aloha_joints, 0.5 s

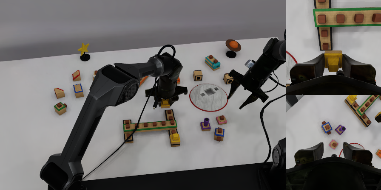R joints -9 100 -54 29 57 20, 279 -250 149, -4 40 -92, 70 66 25, 44. L joints -47 137 -103 12 54 -52, 363 -22 75, 20 -2 -98, 3 100 -1, 31. Camera -489 151 1047, 68 -7 -73, -11 -99 0
[-0.826, 2.400, -1.802, 0.206, 0.942, -0.902, 0.31, -0.161, 1.750, -0.935, 0.504, 0.988, 0.348, 0.44]

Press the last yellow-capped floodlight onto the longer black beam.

[-0.850, 2.465, -1.875, 0.202, 0.963, -0.928, 0.00, -0.161, 1.750, -0.935, 0.504, 0.988, 0.348, 0.44]
